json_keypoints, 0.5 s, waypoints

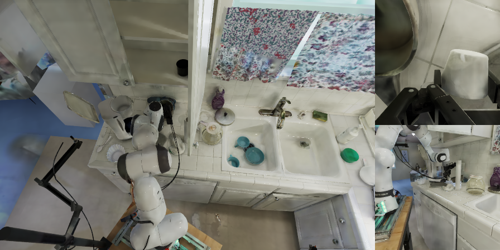R 547 442 257, 14 19 -97, -70 -68 -23, 54. Camera 5 -142 1517, 45 27 -85, 52 -85 0
{"arm": {"points": [531.0, 418.6, 373.7, 573.2, 466.6, 265.7, 521.6, 416.7, 248.5]}}

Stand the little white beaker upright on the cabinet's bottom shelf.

{"arm": {"points": [484.8, 355.9, 526.0, 542.9, 411.6, 435.4, 513.9, 404.0, 418.7]}}
